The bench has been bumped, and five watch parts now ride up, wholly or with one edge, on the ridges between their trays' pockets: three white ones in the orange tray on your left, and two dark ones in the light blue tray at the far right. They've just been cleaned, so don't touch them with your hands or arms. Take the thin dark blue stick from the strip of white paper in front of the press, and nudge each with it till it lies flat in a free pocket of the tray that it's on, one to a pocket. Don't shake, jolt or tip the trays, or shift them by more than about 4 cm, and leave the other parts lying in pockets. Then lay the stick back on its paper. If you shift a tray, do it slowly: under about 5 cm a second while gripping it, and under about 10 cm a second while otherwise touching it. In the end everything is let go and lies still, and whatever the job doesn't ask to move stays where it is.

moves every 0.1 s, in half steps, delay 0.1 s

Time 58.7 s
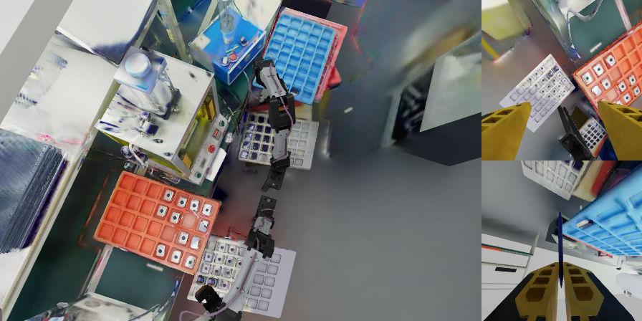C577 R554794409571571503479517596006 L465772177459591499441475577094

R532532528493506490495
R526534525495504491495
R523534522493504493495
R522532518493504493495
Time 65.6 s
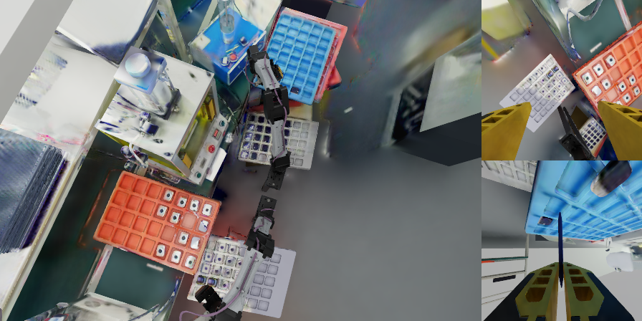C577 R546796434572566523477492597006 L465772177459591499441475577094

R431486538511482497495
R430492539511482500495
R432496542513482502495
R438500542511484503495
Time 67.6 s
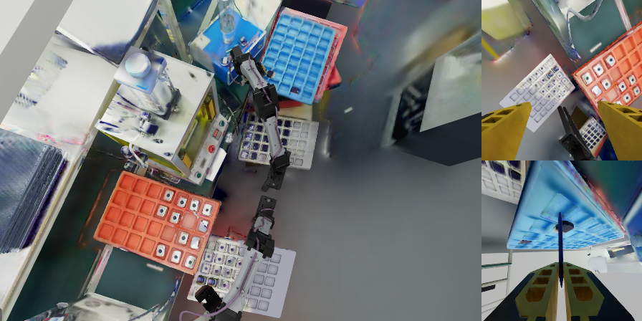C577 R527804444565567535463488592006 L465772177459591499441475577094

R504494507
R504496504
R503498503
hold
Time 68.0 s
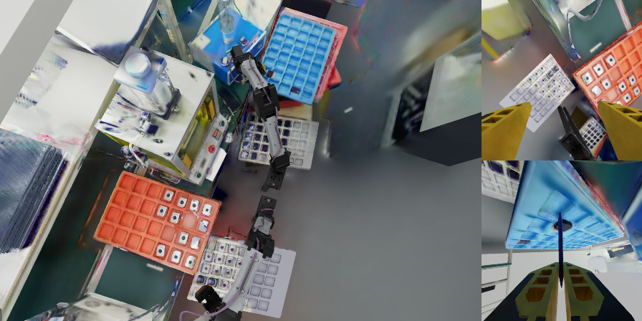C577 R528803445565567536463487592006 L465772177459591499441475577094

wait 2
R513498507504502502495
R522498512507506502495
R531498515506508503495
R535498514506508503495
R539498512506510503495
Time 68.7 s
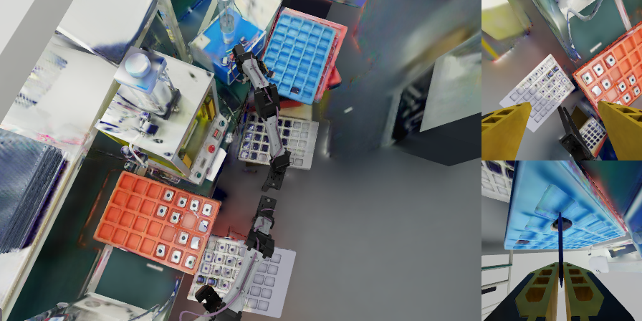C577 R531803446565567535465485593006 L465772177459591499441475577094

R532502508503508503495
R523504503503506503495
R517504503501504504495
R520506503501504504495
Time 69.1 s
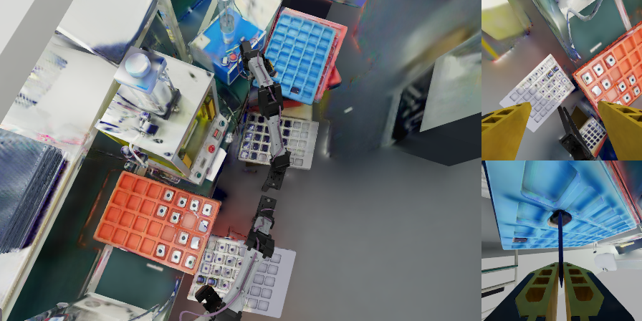C577 R538803448566567533471482594006 L465772177459591499441475577094

R521506502501506504495
R521508502501506507495
R516508502500504506495
R510508502501502507495
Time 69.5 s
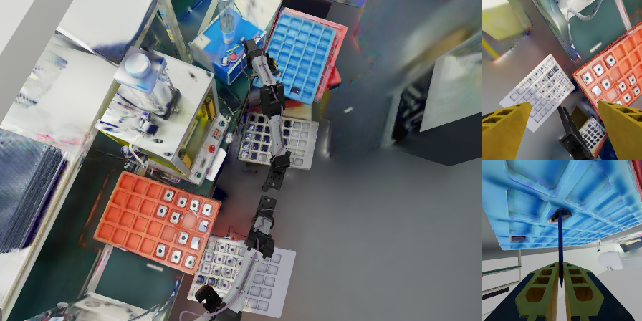C577 R543803449567567532475480595006 L465772177459591499441475577094

R506508500500502506495
R503508500500502506495
R504508499500502506495
R503508500500500506495
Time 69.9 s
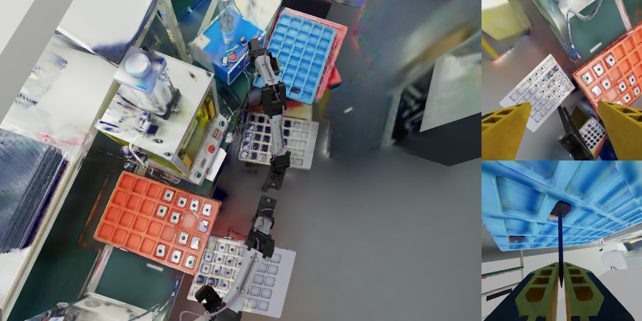C577 R546803450567567531478479595006 L465772177459591499441475577094

R497508500500500506495
R493508498
R487508495
R486508497
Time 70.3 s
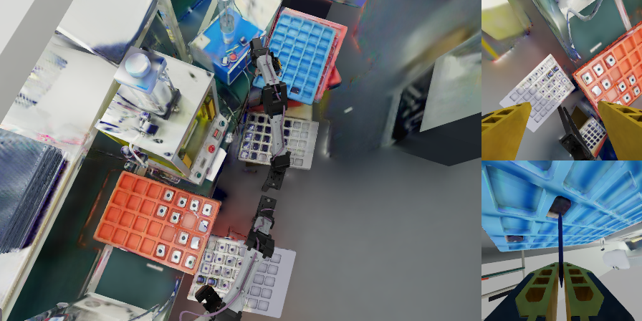C577 R548803450567568531479478595006 L465772177459591499441475577094

R486508497
R487508495
R487506495
R490506495
R496504496
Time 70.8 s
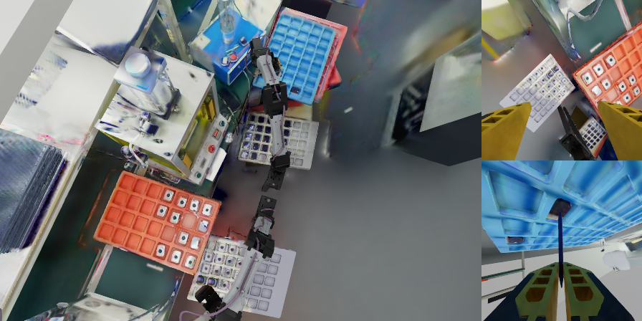C577 R547804450566569531479478595006 L465772177459591499441475577094

R496504496
R496502496
R499502496
R499502496
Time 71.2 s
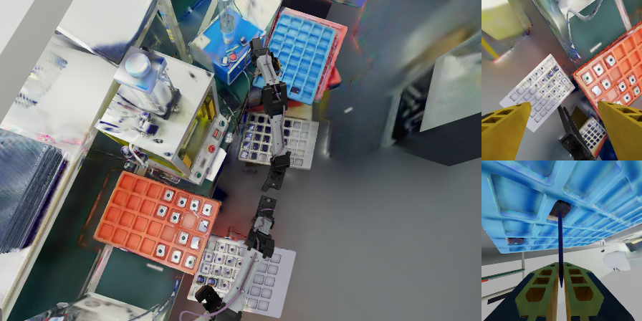C577 R547804450565569530479478595006 L465772177459591499441475577094

hold
hold
R500496500
R500496500
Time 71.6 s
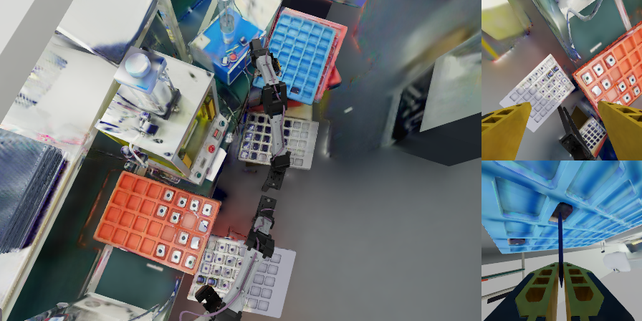C577 R547805450566569530479479595006 L465772177459591499441475577094

R500496500
R500496500
R499466499506498503495
R497436494513498505495
R488424470507492513495
R480410447502486517495
R475414441499482520495
R469436433492478521495
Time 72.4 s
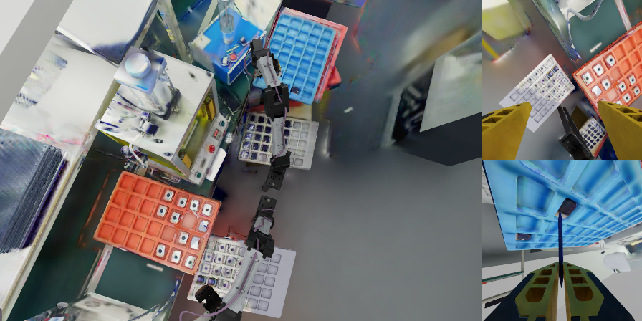C577 R545798444561572532478477595006 L465772177459591499441475577094

R468464426484476521495
R470484424478476521495
R468492420478474521495
R464490418481474524495
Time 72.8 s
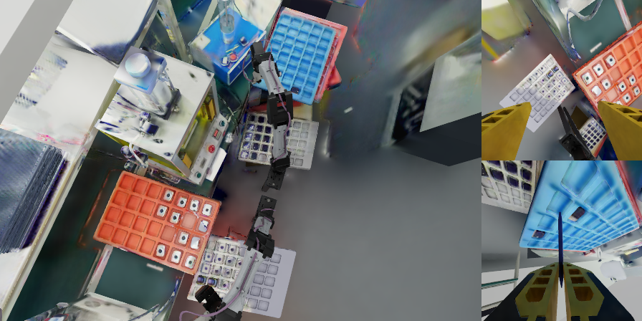C577 R541794433551580531471482594006 L465772177459591499441475577094

R464490416481474524495
R458488418484474524495
R456494418482474525495
R456500415482474525495
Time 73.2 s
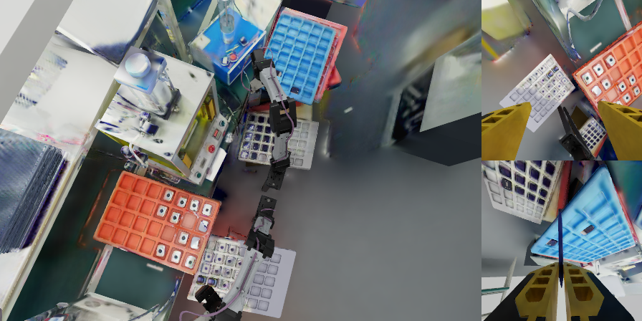C577 R536794420539588528463487592006 L465772177459591499441475577094

R453504415484474526495
R453506415484474526495
R449506417485474528495
R461500444490480521495
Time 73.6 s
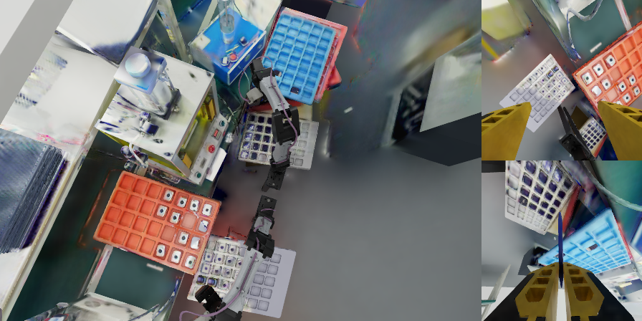C577 R530796407526594523454491588006 L465772177459591499441475577094

R459504445491480522495
R455508441489480524495
R448512425487476527495
R458502446492482524495
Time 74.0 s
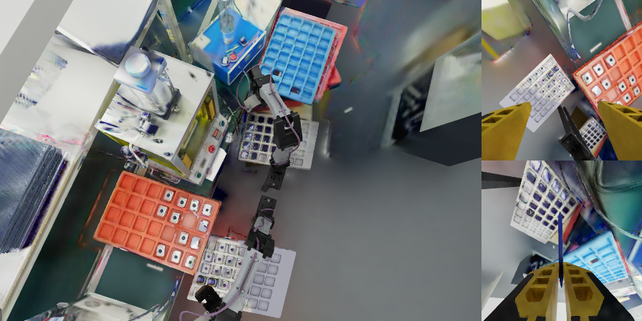C577 R525799397516597519448492585006 L465772177459591499441475577094

R452502449494482525495
R448506445492482527495
R438512432489476529495
R431510430489476532495
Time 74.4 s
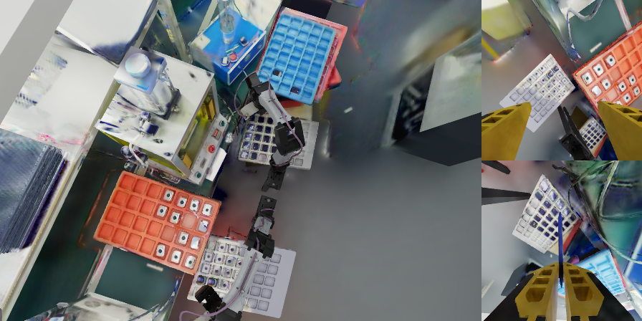C577 R519801387505599514442491581006 L465772177459591499441475577094

R428508433491476534495
R425508436492478535495
R423508436491478537495
R423506436489480538495
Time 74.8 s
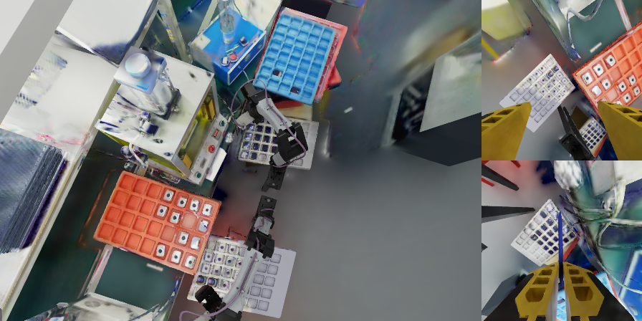C577 R509804376491599508434488574006 L465772177459591499441475577094

R423504436488480536495
R423502433486482538495
R423500433485482536495
R423498433485482536495
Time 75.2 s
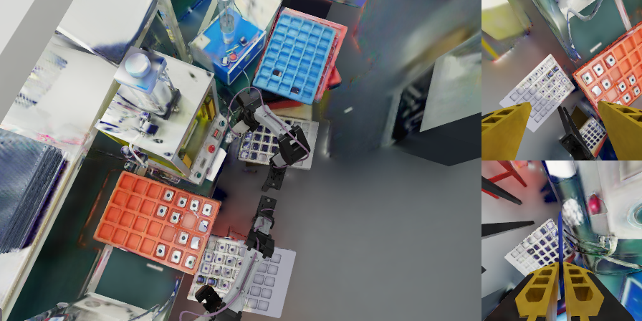C577 R500807365478597499427484567006 L465772177459591499441475577094

R424496431483482535495
R426494427482482536495
R430492429482484536495
R430492426479484536495
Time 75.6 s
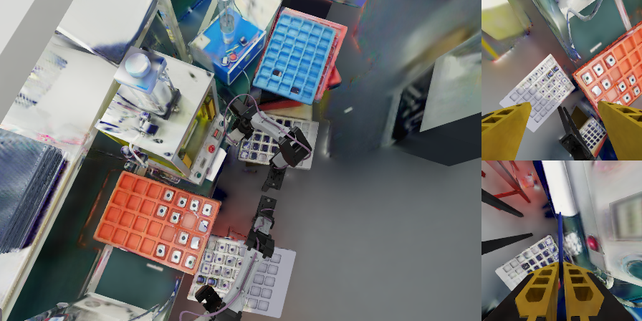C577 R490810354467594488423480560006 L465772177459591499441475577094

R431494425478482535495
R434492425476482533495
R436502426477482530495
R440510430477484528495
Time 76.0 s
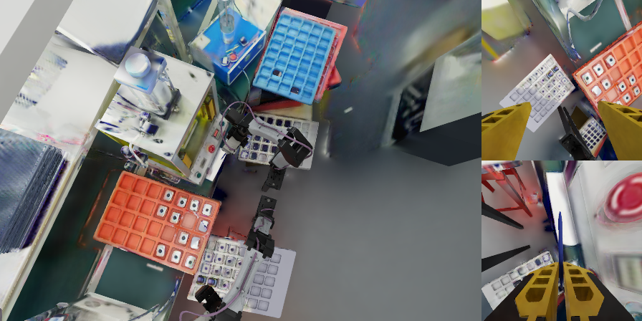C577 R482812342458588476419476554006 L465772177459591499441475577094

R447516438477484525495
R455512452480488522495
R460512472485494519495
R464512485490496515495
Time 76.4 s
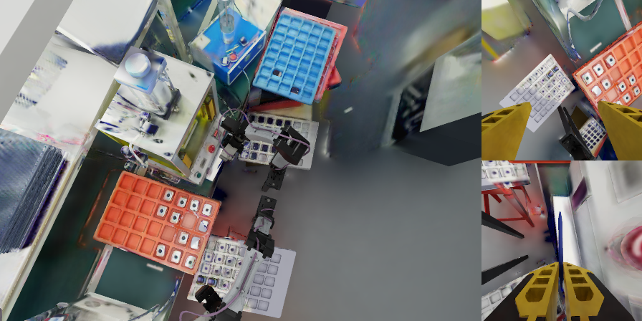C577 R477816334455582465417475550006 L465772177459591499441475577094

R471516492491498514495
R475514494491498511495
R479510492494498511495
R479508492494498511495
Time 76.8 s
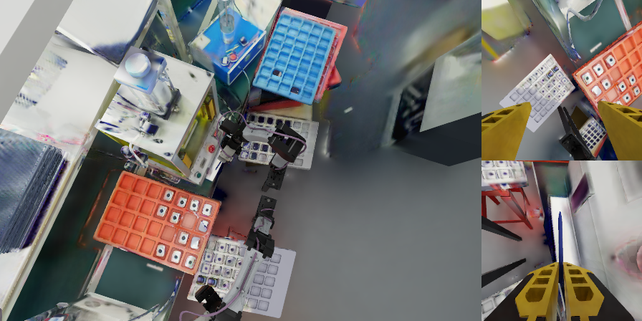C577 R474820333453580463417474550006 L465772177459591499441475577094

R482508492493498510495
R482510492493498507495
R483506494493498507495
R486500491494498508495
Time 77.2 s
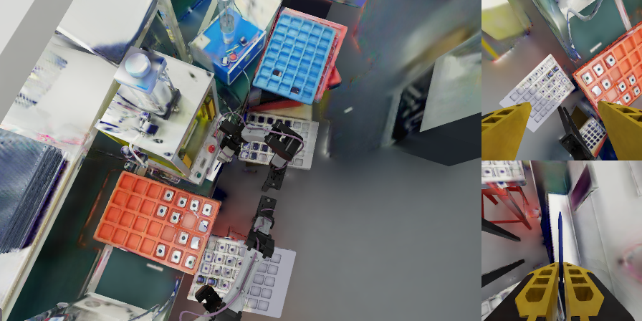C577 R473823333452580463417473550006 L465772177459591499441475577094

R490496493494498508495
R492494491493498507495
R490492493493498507495
R490492493493498507495
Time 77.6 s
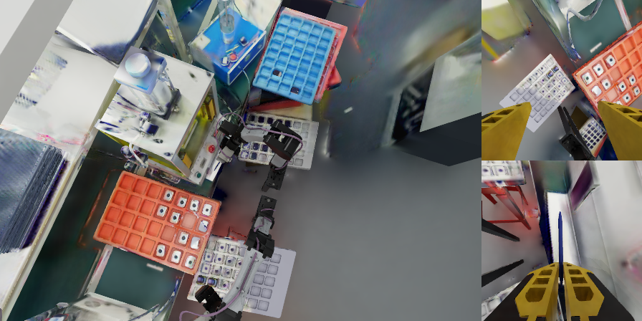C577 R472823333452579463418473550006 L465772177459591499441475577094

R493494493494498506495
R496496496
R497498497
hold
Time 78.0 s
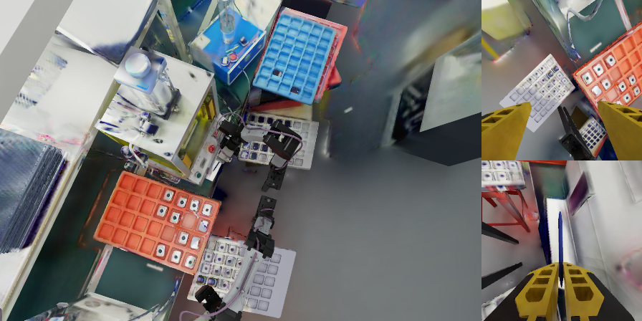C577 R471822332450577461418472549006 L465772177459591499441475577094

hold
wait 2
R498508504
R496514504
R496516504
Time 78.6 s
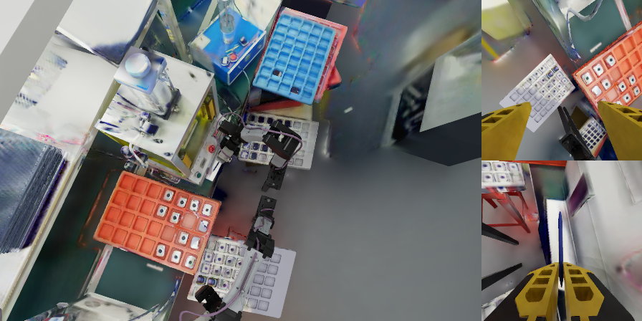C577 R471823332450577460418472550006 L465772177459591499441475577094

R494514506
R494514506
R496512504
R497512503
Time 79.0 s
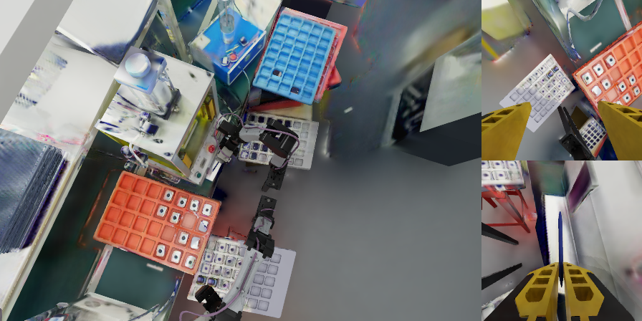C577 R470825332450577460418472550006 L465772177459591499441475577094

R498510504
R500508503
R500506503
R501504501500500500514
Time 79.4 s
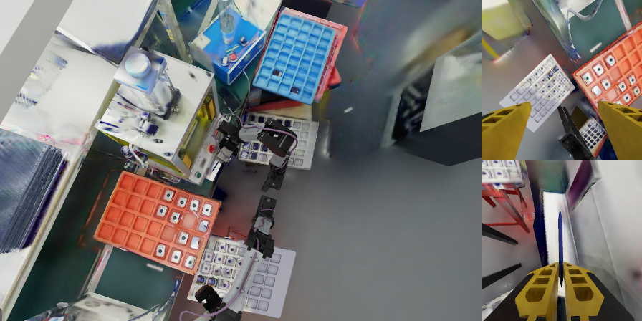C577 R470826333450577460418472550006 L465772177459591499441475577094

R501504501501500499508
R503504500501500499506
hold
hold
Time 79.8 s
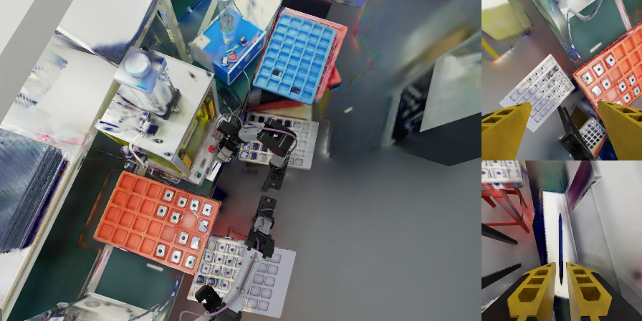C577 R470827333450577460418472550014 L465772177459591499441475577094

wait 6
R503480500
R506460500501500501500
R516436496501500501514
R520418495503500503514
R527412491501500501520
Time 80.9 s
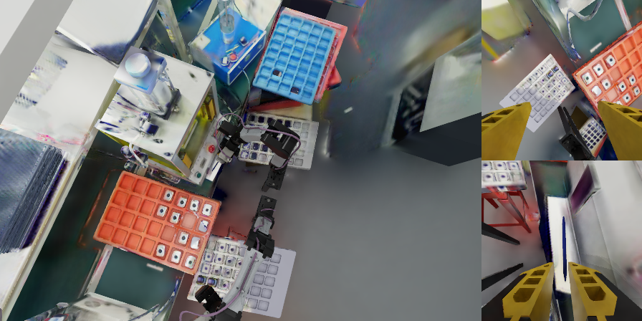C577 R472823331450577460418473550023 L465772177459591499441475577094

R534414490500500500513
R529442492500500497507
R519464493
R509482497
